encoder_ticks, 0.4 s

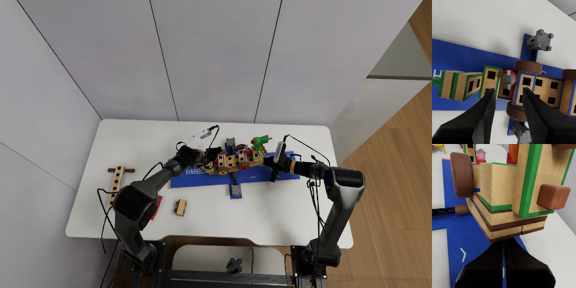R joints -5 121 -52 -83 -60 10, 389 -146 88, 37 84 -41, 93 -30 23, 0. L joints -28 105 -67 -3 30 -49, 376 84 140, 40 -27 -88, 28 -88 39, 33. Camera -82 42 1089, 48 1 -88, 2 -100 0
1994,3424,1459,1109,1364,2164,0,1730,3243,1288,2011,2386,1494,33

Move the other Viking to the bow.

1994,3424,1459,1109,1364,2164,0,1732,3321,1273,1996,2323,1504,33
